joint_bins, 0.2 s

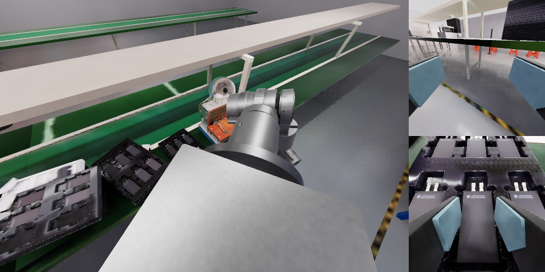R joints 71 -69 49 93 -49 -58 -85, 270 -467 30, 65 -29 -70, -41 -91 0, 41. L joints -80 -93 129 -14 -38 -88 11, 330 399 -23, 100 0 -2, 0 -100 1, 82. Torso joints 28. Base. Head -67 50. Camera 38 -57 784, 24 -60 -76, -92 -39 1

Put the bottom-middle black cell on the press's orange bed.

128 128 128 130 130 126 125 110 128 128 128 128 128 128 128 255 128 128 128 128 128 128
